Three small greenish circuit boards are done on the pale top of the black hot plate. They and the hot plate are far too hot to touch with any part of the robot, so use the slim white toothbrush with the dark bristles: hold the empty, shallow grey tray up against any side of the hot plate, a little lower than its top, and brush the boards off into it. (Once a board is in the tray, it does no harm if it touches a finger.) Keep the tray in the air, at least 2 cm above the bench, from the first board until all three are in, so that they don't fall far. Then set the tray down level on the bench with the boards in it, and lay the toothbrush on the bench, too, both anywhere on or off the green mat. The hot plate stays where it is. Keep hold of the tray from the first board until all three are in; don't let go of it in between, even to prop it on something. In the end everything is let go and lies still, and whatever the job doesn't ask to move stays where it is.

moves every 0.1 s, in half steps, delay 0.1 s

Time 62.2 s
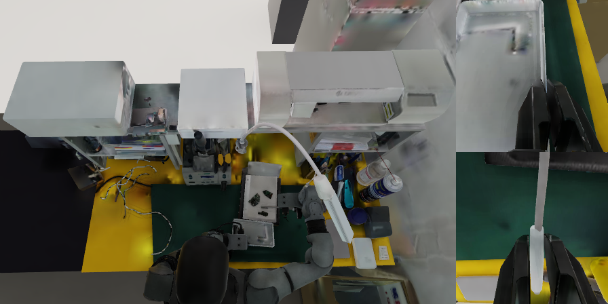C567 R565752298497600492508508599011e564701255 L521763268579560493492499400002e449747251

hold
hold
hold
hold
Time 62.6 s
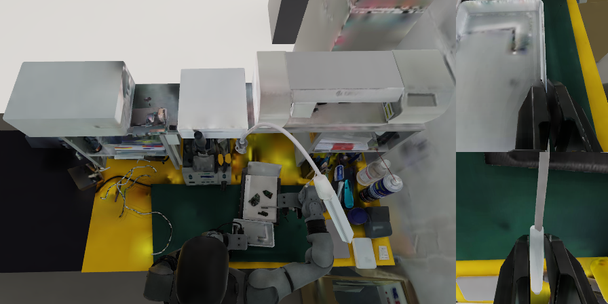C567 R565752298497600492508508599010e564701255 L521763268579561493492499400002e449747251

hold
hold
hold
hold
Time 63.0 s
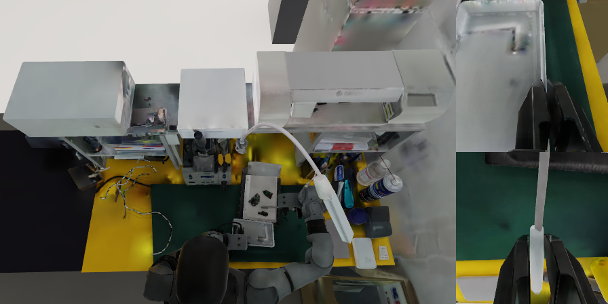C567 R565752298497600492508508599010e564701255 L521763268579561493492499400002e449747251

hold
hold
hold
hold
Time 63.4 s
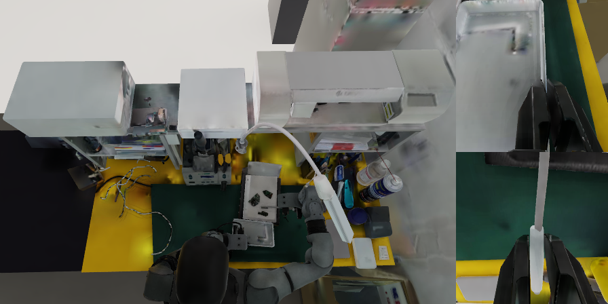C567 R565752298497600492508508599010e564701255 L521763268579561493492499400002e449747251

hold
hold
hold
hold
